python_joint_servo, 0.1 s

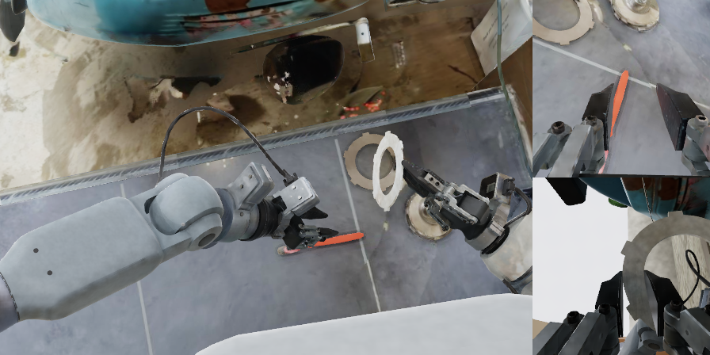R joints -97 43 9 89 108 -21 -62, 284 -186 321, 70 69 17, 4 20 -98, 19. L joints 31 -54 57 -90 -49 24 15, 250 -92 115, -6 -70 -71, -89 -29 36, 35. Camera 114 31 1194, 21 -3 -98, -15 -99 0
right.servo_j([-1.701, 0.752, 0.155, 1.556, 1.891, -0.363, -1.082])
right.gripper.move(0.019)
left.servo_j([0.537, -0.951, 0.998, -1.578, -0.850, 0.425, 0.258])
left.gripper.move(0.035)

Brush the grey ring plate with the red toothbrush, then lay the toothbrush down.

right.gripper.move(0.000)
left.servo_j([0.511, -1.011, 1.064, -1.562, -0.734, 0.463, 0.204])
left.gripper.move(0.036)
